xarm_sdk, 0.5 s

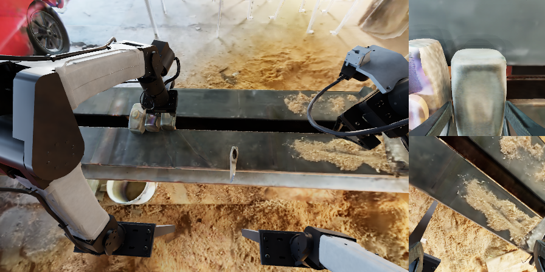R 244 -285 267, 29 -4 -96, 57 -79 21, 98. L 381 154 55, 7 -1 -100, 1 -100 1, 46. Camera 51 -6 549, 45 4 -89, 5 -100 -2
right.set_servo_cartesian([244.5, -284.7, 266.8, 167.8, -12.0, 38.4])
right.set_gripper_position(848)
left.set_servo_cartesian([380.8, 154.0, 54.7, 179.6, -4.3, 0.8])
left.set_gripper_position(402)

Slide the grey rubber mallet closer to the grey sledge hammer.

right.set_servo_cartesian([244.5, -284.7, 266.7, 167.8, -11.9, 38.3])
right.set_gripper_position(850)
left.set_servo_cartesian([379.0, 154.7, 100.6, 179.7, -4.5, 0.8])
left.set_gripper_position(532)
